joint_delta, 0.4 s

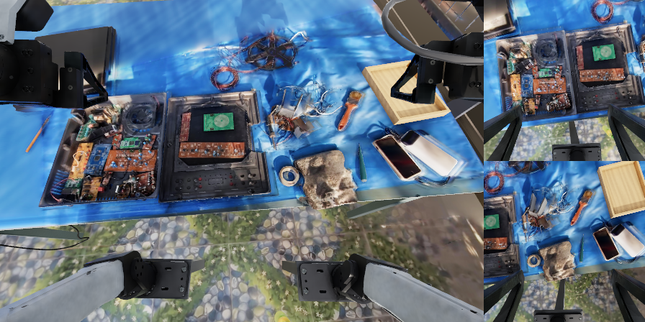R joints -13 77 99 -84 -7 -10, 276 -275 316, 49 1 -87, -2 -100 -2, 98. L joints 12 76 98 -85 6 12, 272 269 311, 47 -1 -88, -3 -100 -1, 98. Camera 56 0 541, 42 1 -91, 1 -100 -1

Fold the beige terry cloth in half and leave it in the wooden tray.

R534537469525543601491
